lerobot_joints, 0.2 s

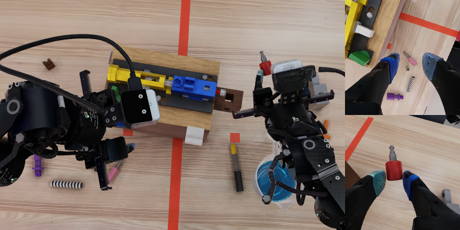R joints 17 38 -46 80 42 -16 -8, 390 -156 123, 85 18 -50, 24 -97 7, 22. L joints -35 -44 41 113 -65 -25 83, 243 77 208, 8 -40 -91, -96 -28 4, 30. Camera 128 1 819, 24 1 -97, 6 -100 0
{"right_j1.pos": 16.8, "right_j2.pos": 38.4, "right_j3.pos": -45.6, "right_j4.pos": 79.8, "right_j5.pos": 41.9, "right_j6.pos": -15.7, "right_j7.pos": -8.4, "right_grip.pos": 23, "left_j1.pos": -34.9, "left_j2.pos": -44.0, "left_j3.pos": 41.5, "left_j4.pos": 112.9, "left_j5.pos": -65.5, "left_j6.pos": -25.3, "left_j7.pos": 83.2, "left_grip.pos": 32}

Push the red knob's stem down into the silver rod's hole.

{"right_j1.pos": 12.7, "right_j2.pos": 41.7, "right_j3.pos": -48.0, "right_j4.pos": 84.8, "right_j5.pos": 35.5, "right_j6.pos": -18.2, "right_j7.pos": -2.1, "right_grip.pos": 0, "left_j1.pos": -43.4, "left_j2.pos": -39.3, "left_j3.pos": 48.9, "left_j4.pos": 110.4, "left_j5.pos": -68.2, "left_j6.pos": -28.8, "left_j7.pos": 83.9, "left_grip.pos": 31}
